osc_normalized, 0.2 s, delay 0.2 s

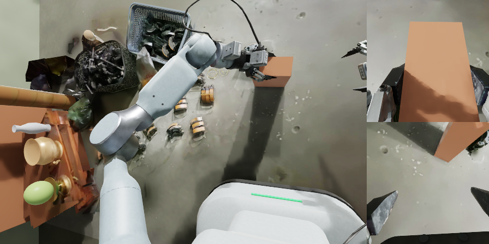R 446 -201 225, 2 50 -87, 93 32 20, 101. L 491 -1 201, -7 -70 -71, -100 10 0, 65. Camera 295 -2 991, 1 41 -91, 0 -91 -41

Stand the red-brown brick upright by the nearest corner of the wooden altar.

[0.000, 0.000, 0.000, 0.000, 0.000, 0.000, -1.00, 0.001, 0.019, 0.105, -0.006, 0.006, 0.031, 0.51]
